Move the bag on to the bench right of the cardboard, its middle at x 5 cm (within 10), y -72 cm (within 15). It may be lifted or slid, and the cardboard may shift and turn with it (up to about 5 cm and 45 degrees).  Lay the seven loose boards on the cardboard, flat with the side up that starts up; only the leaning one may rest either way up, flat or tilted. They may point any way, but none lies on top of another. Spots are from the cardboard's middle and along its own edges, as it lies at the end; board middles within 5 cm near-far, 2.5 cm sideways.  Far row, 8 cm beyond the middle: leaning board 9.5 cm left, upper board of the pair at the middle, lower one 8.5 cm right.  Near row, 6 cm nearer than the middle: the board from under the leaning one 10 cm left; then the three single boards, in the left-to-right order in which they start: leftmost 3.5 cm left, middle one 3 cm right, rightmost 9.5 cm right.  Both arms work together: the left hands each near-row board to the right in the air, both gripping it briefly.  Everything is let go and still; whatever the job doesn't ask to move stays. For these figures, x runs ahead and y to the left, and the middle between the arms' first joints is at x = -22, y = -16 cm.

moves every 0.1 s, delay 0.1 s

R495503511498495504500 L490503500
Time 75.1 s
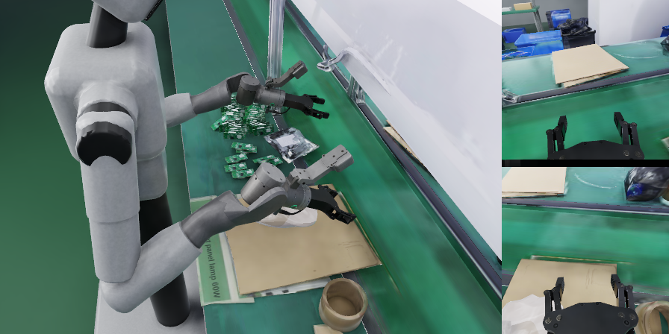C542 R557674411575557533539502408072e443666355 L562678520596527504504500400072e420674503

R489506522497491507500 L479506499
R489505528496489507500 L469511499500502505500
R488505529495489508500 L464512499500503508500
R492504520494490506500e540476468 L469508501500502507500
R493504519494490504500 L469510500500503507476e475494512
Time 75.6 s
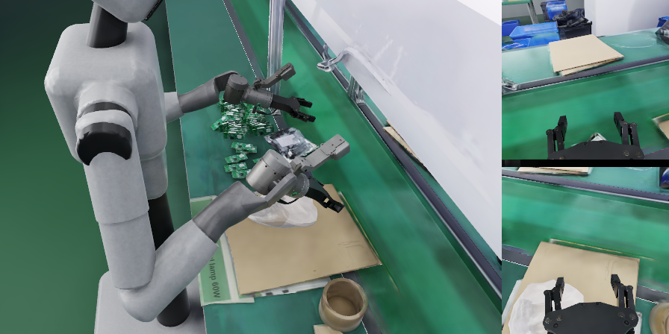C542 R551678422562567540551504414072e452663350 L551681519595532502502500400072e411673503

R492505522494490505500 L466510500500503508476e473493514
R491505523494491506500e539477489 L465511501501503509484
R493504521493491505500 L466510499501503508500
R492504523493490505500 L465511500501503508500
R492503522494490505500e536476501 L466511499501503508500
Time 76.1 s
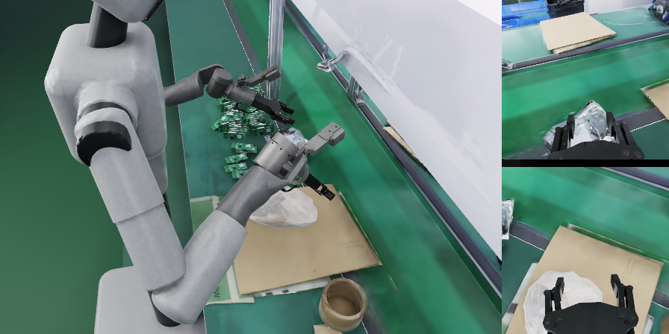C542 R545681435546578542566502425072e472652344 L534686518589546496496500400049e398670509

R493503521494490504500e536474503 L465510500501503508500
R493504522493490504500 L464510499501504509500
R493504522493491504500 L465511500501503509500
R492504523493491503500 L466510500501503508500
R491505524493490504500 L464511499501503508500
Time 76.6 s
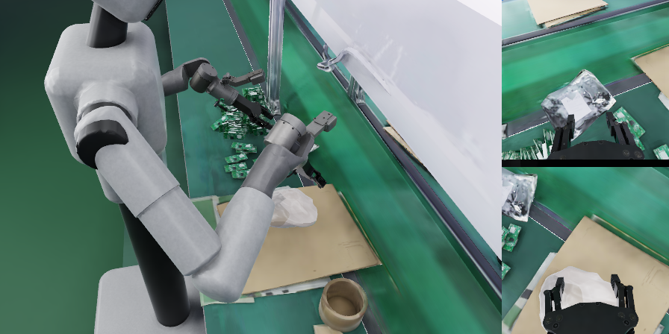C542 R540684445532586540577502436072e488642347 L518690518582557492491500400049e387664512

R491504523493490504500e532470519 L465510500501503508500
R494506522492490503500e531468522 L465511500501503509500
R495509522492490503500 L464512500502503509500
R495509521493491503500 L467511499502503508500
R497513516493491502500 L472511500501503507500
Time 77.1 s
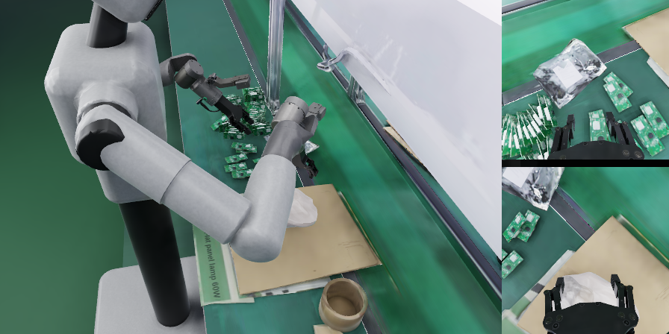C542 R535688457518593533587501450072e502629358 L501695517573568489485500401049e375656514

R500516512493492502500e517475525 L477511501501502506500
R502515508493493501500e513478523 L481510501501502505500
R504511507495494500500 L485507500501502504500
R502506504497497500500 L491504501
R501507502e505486508 L493504500
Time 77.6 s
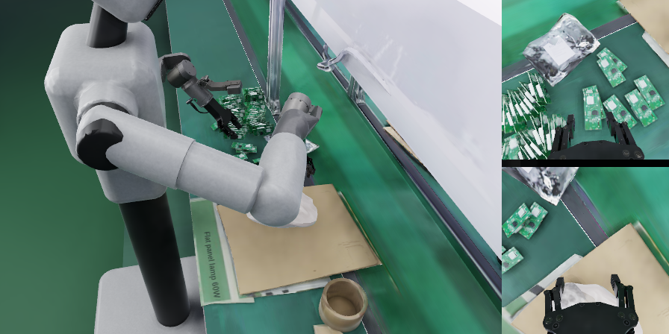C542 R533695463510596525593500463072e509620370 L490700517565575487481500402049e369650516

R501507502499499501500e506482507 L493504500501501501500
R504507500 L493505500500501502500e497494505
R505506501 L494504500500500502500
R502507501499499500500e504486508 L494504501501500502500
R501507501e505482509 L493504500
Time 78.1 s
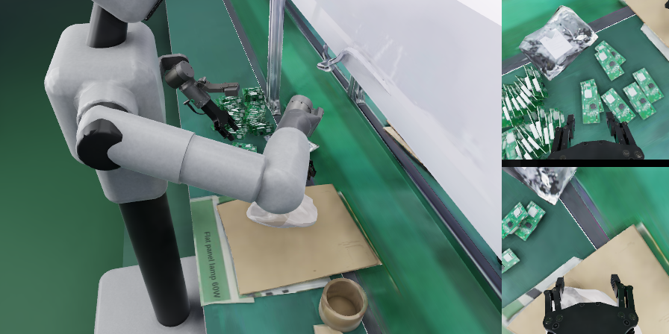C542 R534699464508597524593501464072e511616373 L487702517563576487480500402049e367647517

R504503499 L495503500500501502500
R502501500 L498502500
Re501495503
Re501495502
hold
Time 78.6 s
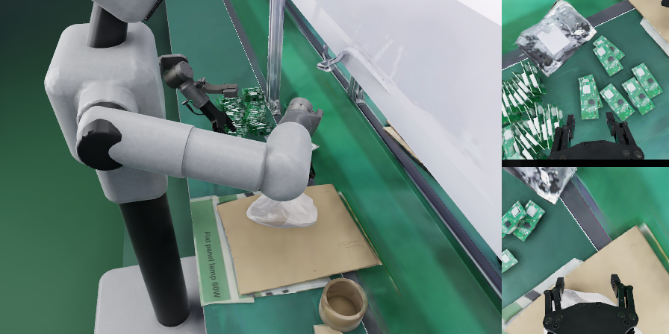C542 R534701465508597523594500465072e512611375 L486703516562578487479500402049e367647518

hold
hold
R500510499499500500500 L504507499
R499520497 L508513498
R496526493498500501500 L509517497501501499500
R495527490e501499506 L509519497
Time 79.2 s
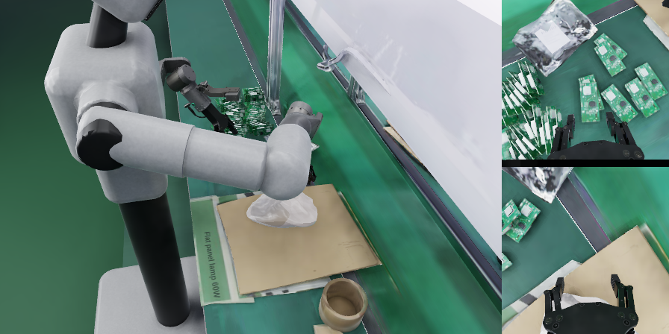C542 R534705464509597522594500465072e512612376 L487707516561578487479500402049e368648518

R494520486498500501500e501493501 L504516497
R495511480497499500500 L502512499
R495503483 L501507500
R495501485 L500504500
R494500484499499500500
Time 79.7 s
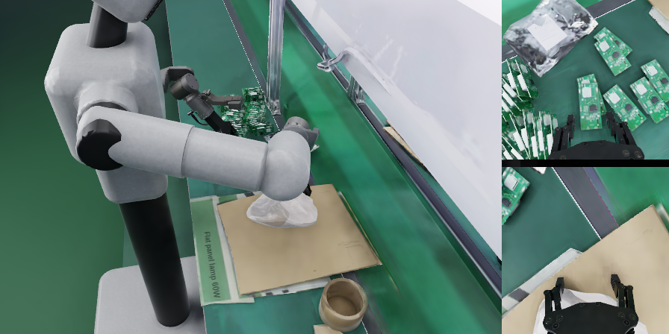C542 R531712457507598520594500465072e512610374 L489713516562578487479501402049e370650518

R493500481e500487489 L500501499
R491500476499497500500e499485485 L500501499499500500474
R490499472498496500500 L500501499499500500474
R488500468498497500500 L501500500500500500483
R486500466498496500500 L501499501500500500492
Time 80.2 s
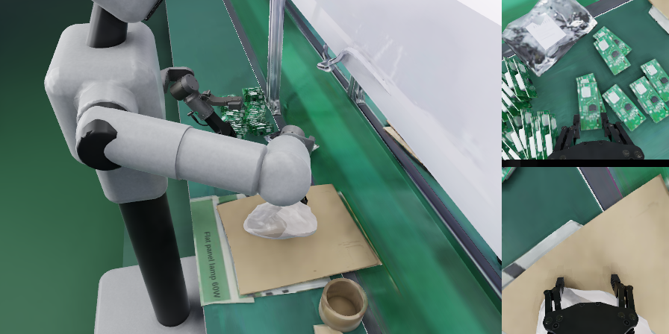C542 R527712446506598518595500469072e511606366 L489714515561578486478500402031e370650518

R490500475 L501500500500500500492
R490500476499497501500 L500500500500500500492
R488500470499496500500
R490500471
R490500472499497501500 L500489500
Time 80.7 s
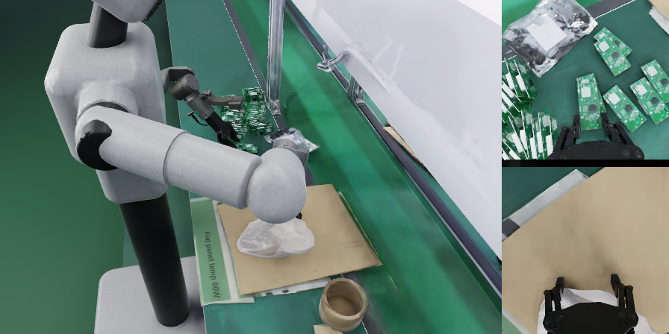C542 R522712433505598517597500474072e508603356 L489713516561578486478500402031e370650518

R489500468499495501500e490487479 L500479499500501500490
R491500471499497500500 L502478499
R491499471499497500500 L508481490501502499490
R490499470500496500500 L516481480500504500490
R491500470499496500500 L519480477500505499490
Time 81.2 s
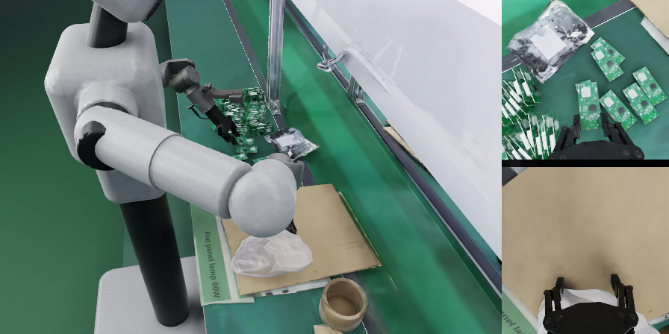C542 R517712418503599516598500481072e503598344 L491706513560578485477500403031e372651520

R492500472499496500500 L521487474500504498490
R493500472500496500500e478503473 L521495470500504499490
R492500470500496500500e474507470 L522497466499505499490e528517504
R493501482 L514498479e518509504
R493500482500498501500 L514499479500503500490
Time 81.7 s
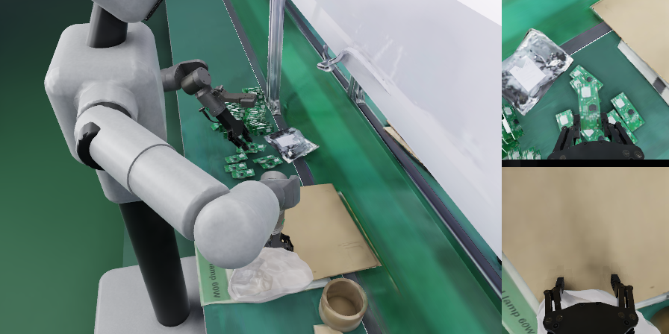C542 R514712404502599515599499489072e493597332 L500701500560578481470500405031e384659522

R493501475500496501500 L517501474500503500490
R494500469500496500500e471504475 L523499467499504499490
R496500481e478509481 L514500479
R495501482500499500500 L515499479500503499490
R494500476500496500500 L518501475500503500490
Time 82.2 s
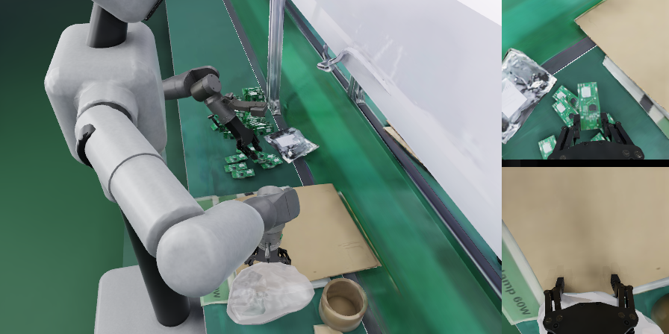C542 R511712393501599516600500495072e484598324 L507702489559578478465500406031e394664521

R494500470500496501500 L522500467499504499490
R497500482e479507487 L515499480e522505503
R499500481500498500500e477508488 L514499479500503500490e525500513
R497501474500496500500 L519501477502504500490
R496501468500496500500 L523500470501505499490
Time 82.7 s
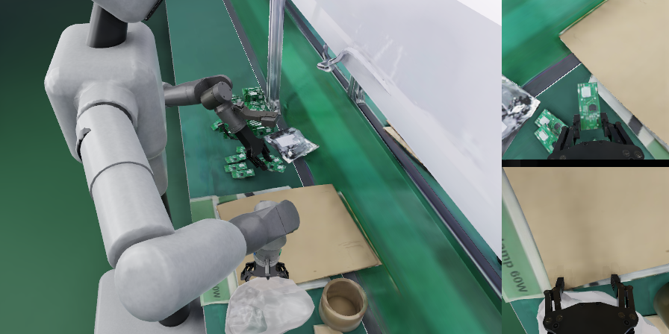C542 R509712384499599516600500502072e474599318 L514703478558578475461499408031e405667521

R498500481 L514500481500503499490
R500500481499498499500 L513500479500503500490
R500500475500495499500 L518501474500503500490e531501497
R499500469500495500500 L523499468500504499490
R500500480 L515499479500503499490
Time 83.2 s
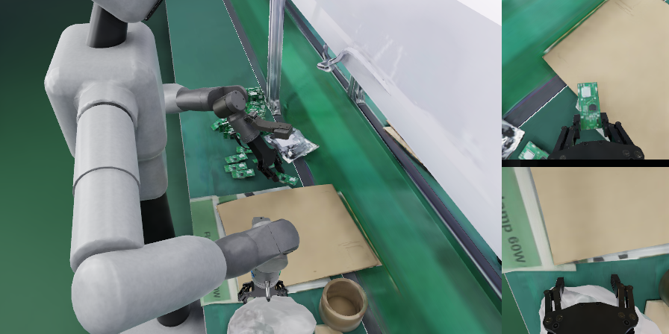C542 R508712372498599516599500510072e464600314 L523704466556578473456500410031e420668522

R501500480499498500500 L514499479500503500490
R501500474500495500500 L518500474500503500490
R502500468500495499500 L522499468500504499490
R503499480 L514499480500503499490
R503499482499498499500 L514499479499503499490e523495497
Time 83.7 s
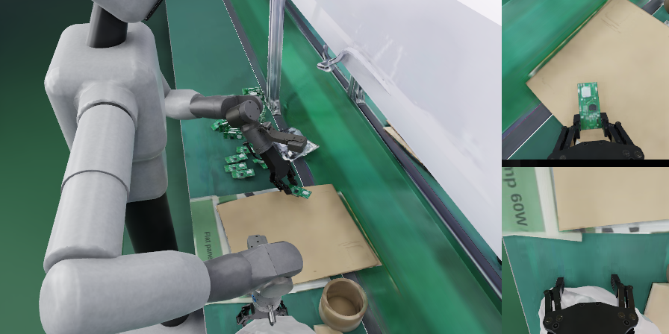C542 R507712358496599516598501519072e455600312 L532704453554578469450501413031e434669516

R504499477500495500500 L519501473499503500490e529493494
R504500472500496500500 L523500470500504499490
R504500481 L515499480
R503499485499498499500 L511502483500502500490
R504499485500497499500 L512504482500502500490
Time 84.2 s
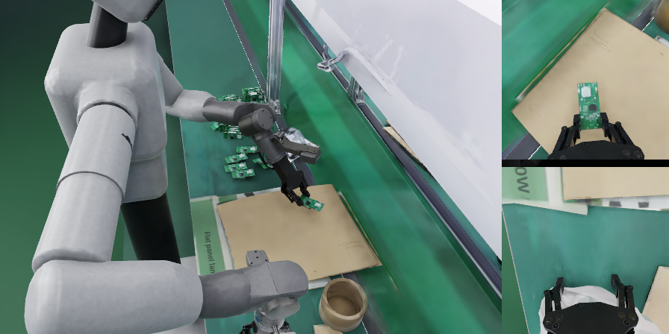C542 R508712349495599516597501524072e452601311 L539705443553578466446500416031e444667513

R504499484500498499500e500495500 L513503481500503499490e521491497
R503499487499498499500e501495500 L510503485e519490501
R498502491 L508502491
R499502494 L506503493500501500490
R501501495 L504503492
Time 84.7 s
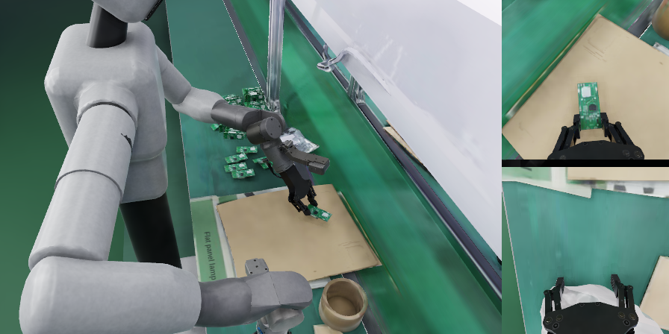C542 R509712344496599515596500528072e451599311 L544707436552578465444500417031e452663511

R501500496 L504504493500501499490
R501500497 L504504493e511492505
R501500497 L503504493500502500490e512491506
R501500496 L506504498
R500500497 L504503498
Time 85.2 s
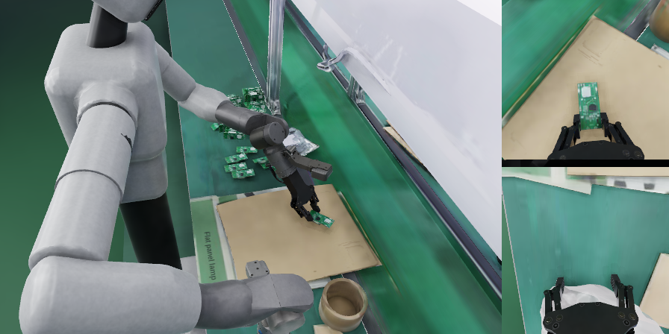C542 R510712343496599515596500528072e451599311 L546710433551578464442500418031e456661512

R500500498 L501500497
L500498497
L500498497e503497503
L500498497e503497502
L502498499
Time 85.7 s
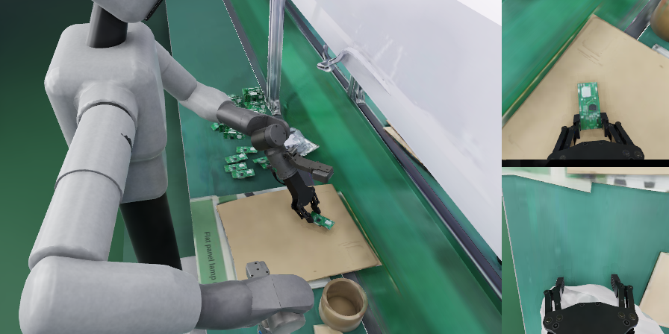C542 R510712342496599515596500528072e451599311 L546710433551578464442500419031e457660512

hold
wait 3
R497496509 L499503498
R495493517501501501500 L498506496
R496480517502502501500 L497508496
R499468511503502500500 L497508497
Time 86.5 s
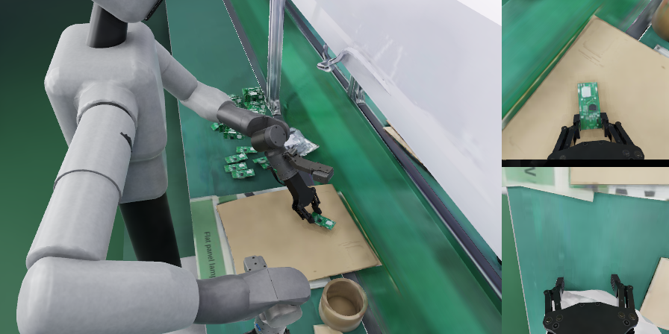C542 R508711345495599515596501528072e451599311 L547711433552578464442501419031e457660512

R504463506503503499500 L498506498e503496505
R505462502502503499500 L499505499e504495506
R505463501502503498500 L501502502500500499518
R505464501503503498500 L500501502500500500518
R504470501502502499500e492492500 L499501501500500500514
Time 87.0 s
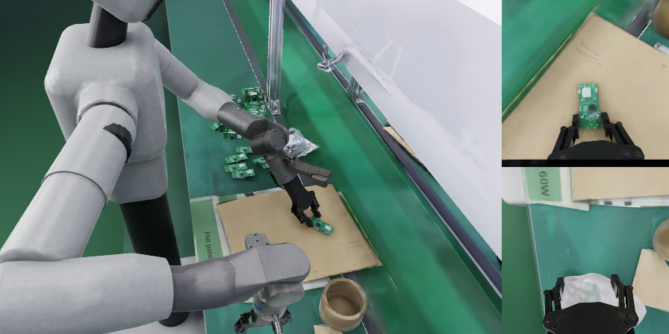C542 R507692347494598519597501523072e441599310 L546713432552577464442500419040e458659513

R505475501501502499500e496490500
R500488500 L497491502
R499497500 L495480504499499501500
R499500501 L490477514498494501500
L486480524497489502500e481506514
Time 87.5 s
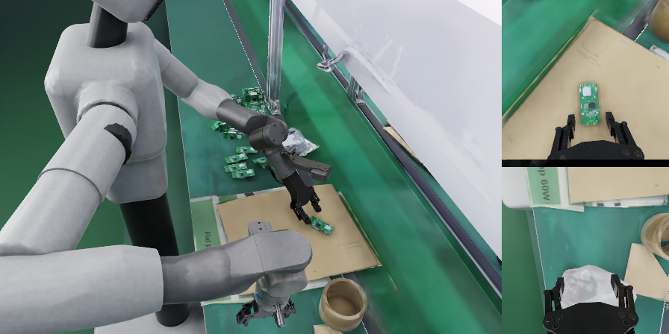C542 R508684346496598520598500520072e438597310 L545710432551578464442500418048e458659514

R500500502 L485487523496490503500e483504516
R500500502e503492500 L488491526497491501494
Re503490500 L485496530496489501494
L483499531496489502500
L483500531496489502500e476500520
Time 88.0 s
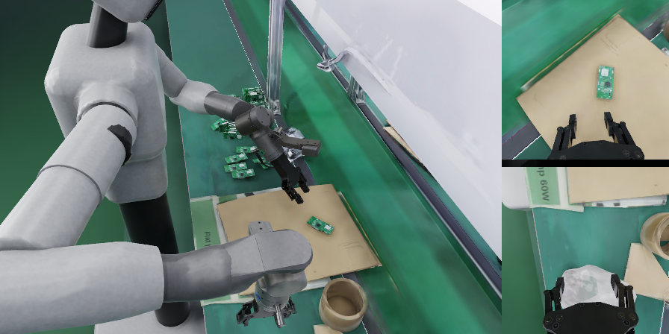C542 R508684346496598520598500520072e439595310 L538703447556577470460493409043e446662521

R500500502 L483499532496489502500e476497523
R501499502 L484500533498490501500
L483499531497489501500
L482499533496489502500
Re503493500 L483500532496489501500
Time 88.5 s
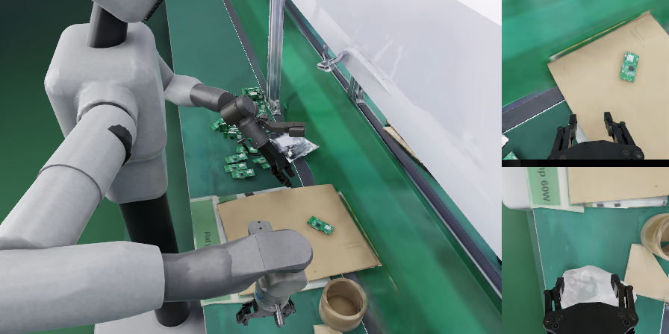C542 R508684347496598520598500520072e439595311 L530702463559577476478487403043e433662530

Re503492501 L484500533496489501500
R498501499 L482500532496489501500
L484499533497489501500
L483500532496489501500
L483500534496489500500
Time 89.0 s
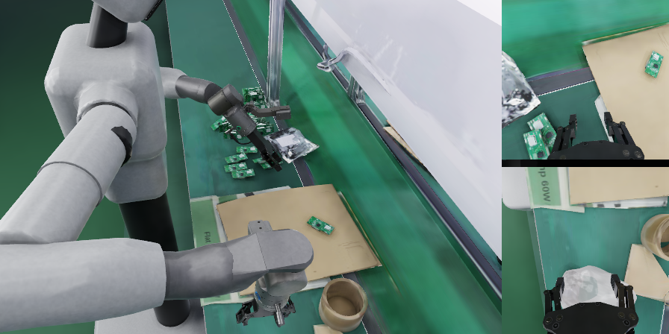C542 R508684347495598520598500520072e440593311 L523701477562576482496480402043e420660537

L483501531497490500500
L485503526498491501500
Re503493501 L487504521498493501500
Re503492501 L490504518498494500500
R498501499 L492504514498495500500
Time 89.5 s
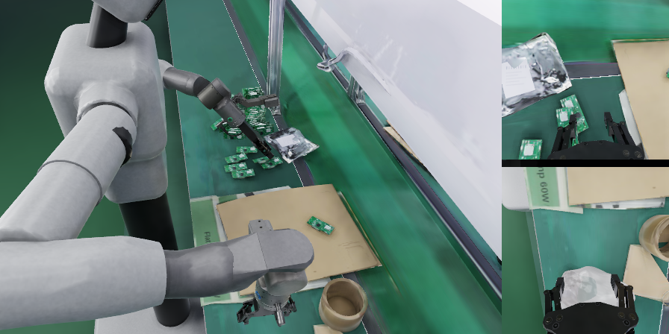C542 R509684347496598520598500520072e440592311 L516702492565575489513475404043e408654543

R499501499 L494503509499497500500
L495503507499498500500
L496504506499498500500
L496505506499497500500
L496505506
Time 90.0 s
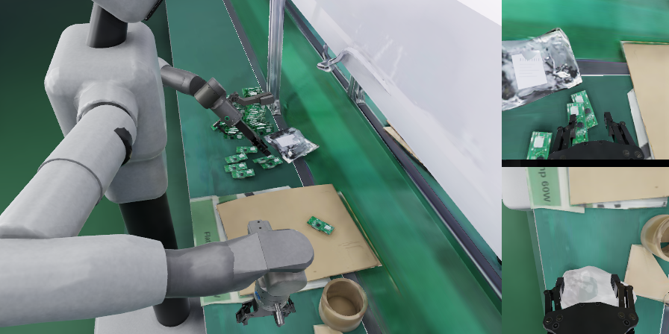C542 R508684347496598520598500521072e440591311 L514703496566575490518472406043e403651544

L495506507500498501500
L496505507500497501500
Re503494501 L497503504
Re503494501 L499502502
hold
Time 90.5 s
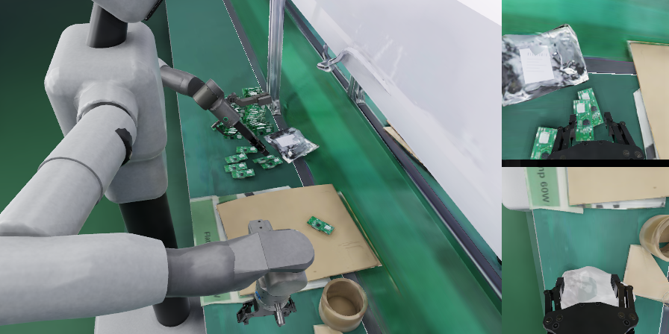C542 R508684347496598520598500520072e441590311 L513705498566575492521472406043e401650544

hold
hold
hold
L504505501
L508510501501500501500
L509514501
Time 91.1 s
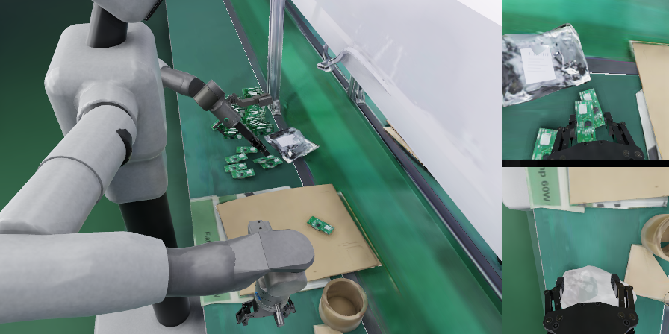C542 R508684347496598520598500520072e441589311 L513706499566575493522472407043e402651544

L508514500502500501500
L504513500
L501511498
L500508499
L500504499
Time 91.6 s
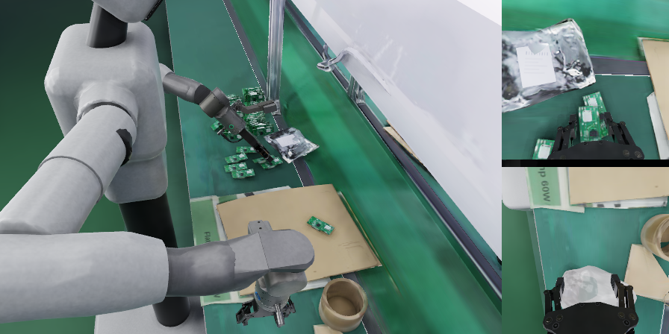C542 R508684347496598520598500520072e441589311 L516713500565576495522474406043e405654542

L500502499
hold
L500501498500500500480
L500500498500500500480
L500500499500500500487
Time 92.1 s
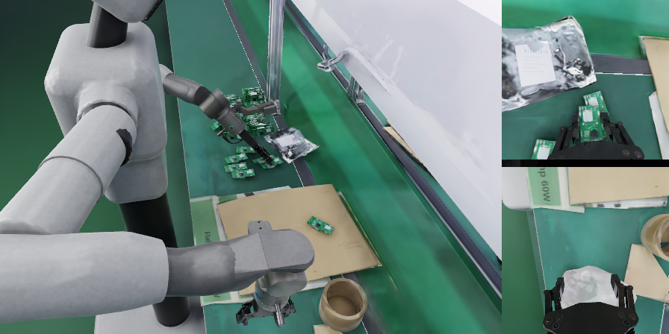C542 R508684347496598520598500520072e441589311 L516714499565576495522475406033e405654542

L500500499500500500492
L500500499500500500492
L500500499500500500492
L501487499500502500490
L501473498501504500490
L510466488505511500490
L518468476507516502490
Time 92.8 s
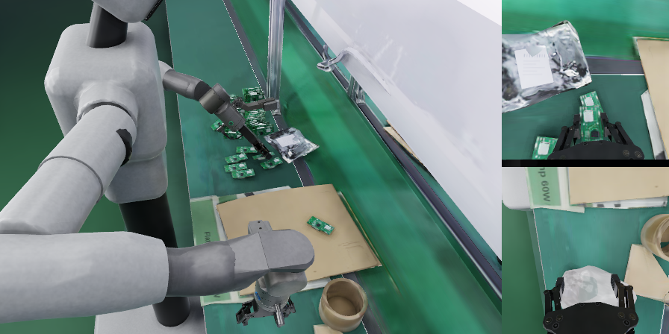C542 R508684347496598520598500520072e441589311 L516708498563577493518476405031e407654542

L523480468506517501490
L524490467505515500490
L517499473505512501490
L518498473505512500490
L520500471506513501490
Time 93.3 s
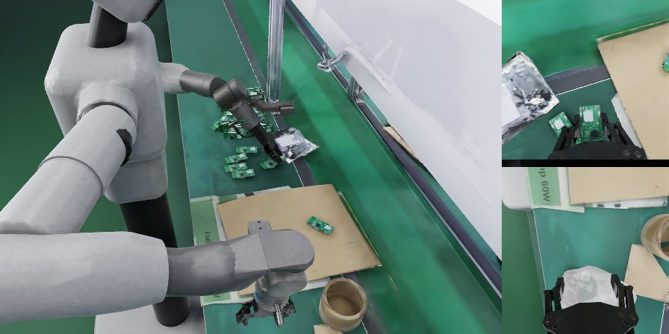C542 R508684347496598520598500520072e441589311 L524702485558580486496486401031e422658539

L518500473504511501490
L518500473505511500490
L519501471506513500490e538492495
L517500472505512500490e537488498
L518500476506512499490
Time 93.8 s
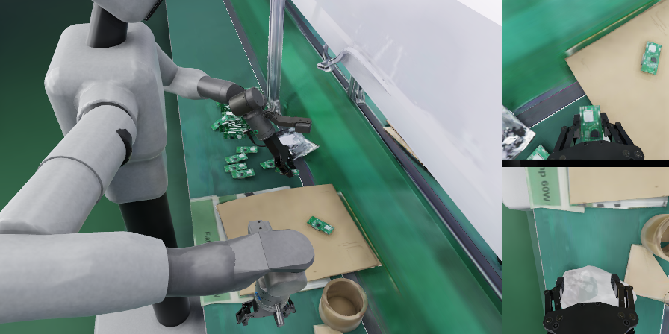C542 R508684347496598520598500520072e441589311 L534703470553582481473495404031e440658533

L519501471506513499490
L517501474505512499490
L515503478504510499490e532481497
L513506482505509499490e530479499
L513504484505508499490
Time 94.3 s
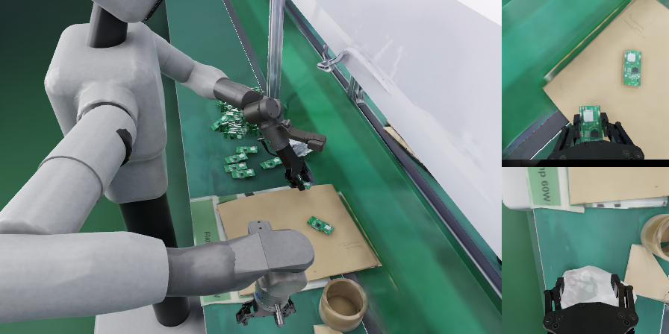C542 R508684347496598520598500520072e441589311 L542705458550583478455503411031e455652530

L510503486503506499490
L506502491502504499490
L504504494502504500490e513486501
L504505494502504500490e514484502
L505504497502503499490
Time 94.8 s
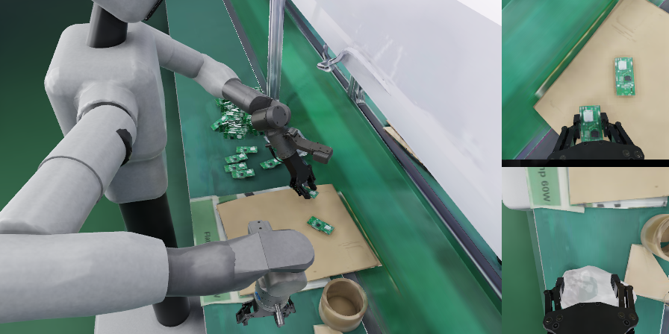C542 R508684347496598520598500520072e441589311 L545707452549584476446507416031e463647527

L503505496502503499490
L503505495501503500490
L503504495501503500490
L503502497e509490500
L501501498e507491501
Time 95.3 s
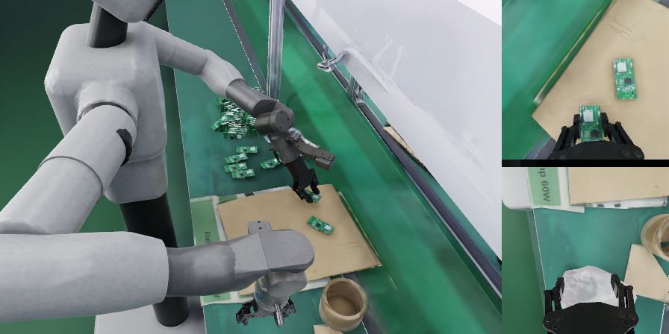C542 R508684347496598520598500520072e441589311 L547709450548584476443509419031e467644527

L502500501
hold
hold
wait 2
L501502500
L501505500
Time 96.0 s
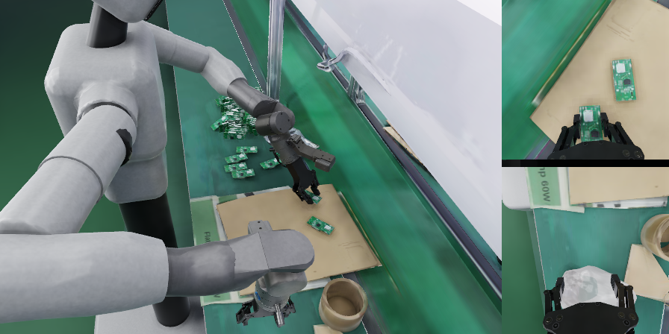C542 R508684347496598520598500520072e441589311 L547709449548584476442510419031e468642527

L500507499
L499508499
L499507499
L498506499
L498504499500500500519e503496501
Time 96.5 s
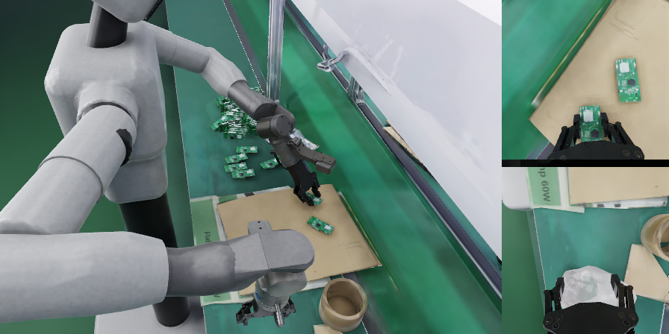C542 R508684347496598520598500520072e441589311 L548712450549584476442511419031e468642526

L498503499500500500519e503495501
L500500500501501500514
hold
L497489503500499500500
L494478505
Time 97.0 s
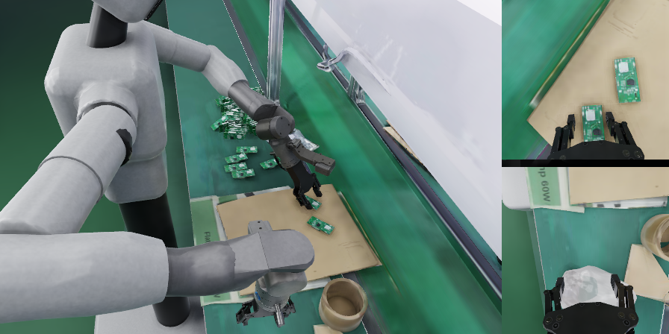C542 R508684347496598520598500520072e441589311 L548712449549584477442511419048e469641527

L488477514498496500500
L482481523498493499500
L480488525498493500500
L478494523498494500500
L478498527498493499500
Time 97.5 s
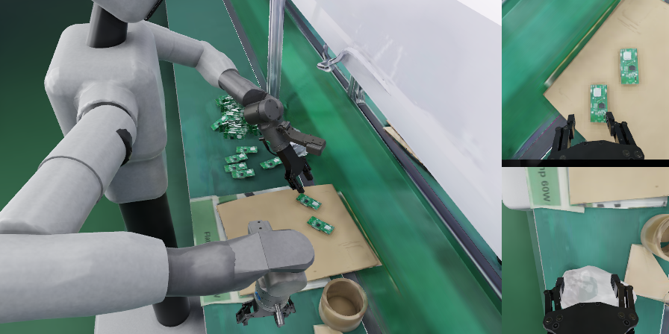C542 R508684347496598520598500520072e441589311 L541703458552583479450510414048e461641536

L475501529497492500500
L475501529497492500500
L476501529498492500500
L476501529498492500500
L476501529498492500500
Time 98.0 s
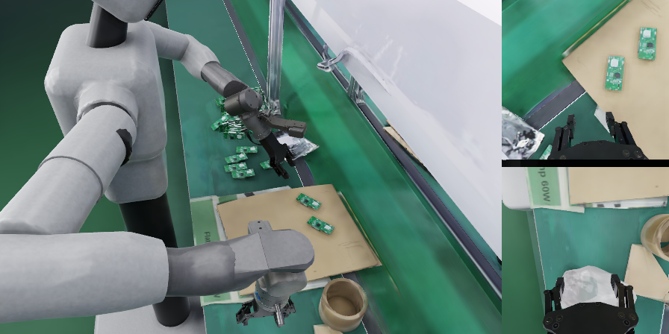C542 R508684347496598520598500520072e441589311 L531703471555582483462507408048e449641546

L475501530498493500500
L475501530498493499500
L476501530499492499500
L475502529499492500500
L476501529498492500500
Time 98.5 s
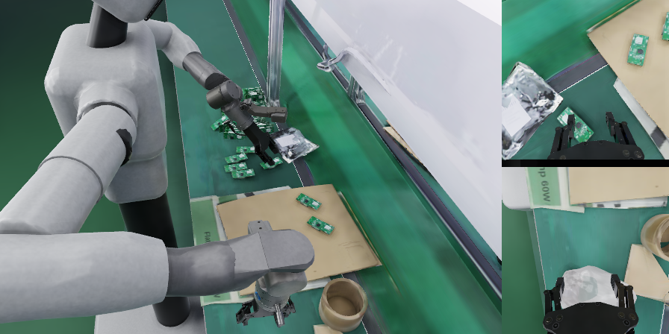C542 R508684347496598520598500520072e441589311 L519703488559580489476504403048e432634556

L476501530498493499500
L475501530499493499500
L475502529499492500500
L484503516499496500500
L486505514499497500500
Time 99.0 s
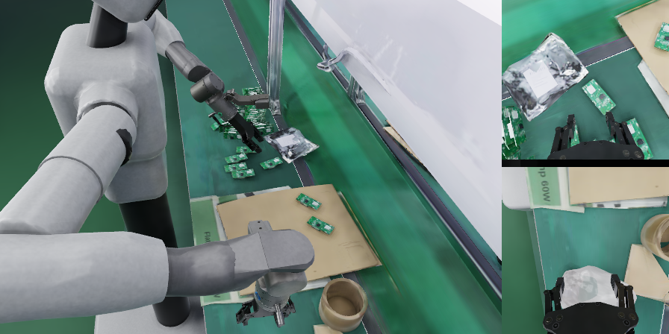C542 R508684347496598520598500520072e441589311 L509702502562578495489502401048e419623562

L485505515499496500500
L484506517500495501500
L487504512500497501500
L491503508500498500500
L493504506
